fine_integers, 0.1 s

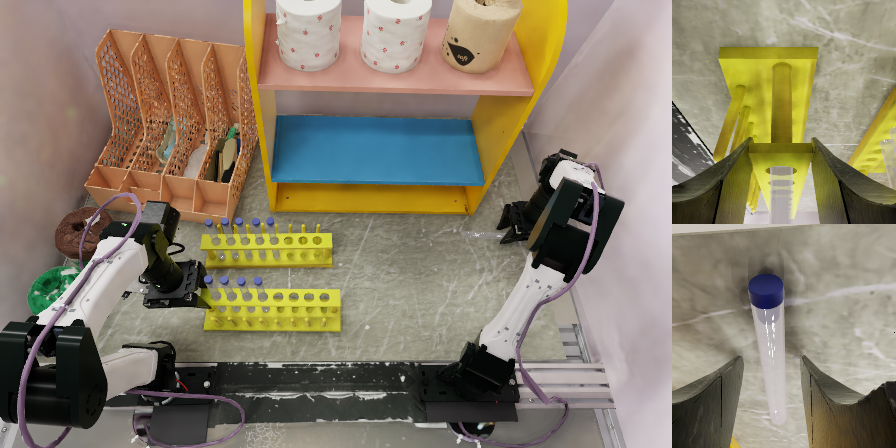R 350 -458 15, -1 0 -100, -100 6 1, 38. L 162 234 78, -1 -13 -99, 100 -1 0, 37. Camera -187 2 942, 52 -4 -85, -2 -100 4
34965,-45842,1529,21441,-22816,-83,3777,16189,23376,7787,21732,21419,-1443,3671

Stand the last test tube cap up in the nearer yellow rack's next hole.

34966,-45631,1515,21619,-22769,-179,3802,16188,23390,7796,21743,21411,-1438,1764
